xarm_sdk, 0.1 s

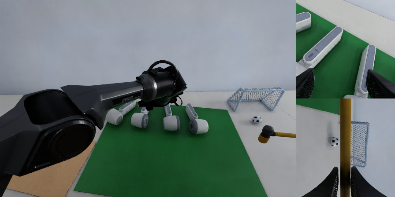R 275 -443 159, 92 3 -40, 40 1 92, 12. L 477 -29 113, 63 9 -77, 32 -93 15, 64. Camera 11 5 470, 81 1 -59, 2 -100 2
right.set_servo_cartesian([274.6, -443.1, 158.9, 113.6, 0.1, 91.8])
right.set_gripper_position(106)
left.set_servo_cartesian([476.8, -28.8, 113.2, 168.9, -38.1, 26.0])
left.set_gripper_position(543)

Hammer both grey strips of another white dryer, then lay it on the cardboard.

right.set_servo_cartesian([274.7, -443.0, 158.7, 113.6, 0.1, 91.8])
right.set_gripper_position(0)
left.set_servo_cartesian([463.2, -66.8, 112.2, 169.8, -41.5, 20.3])
left.set_gripper_position(547)
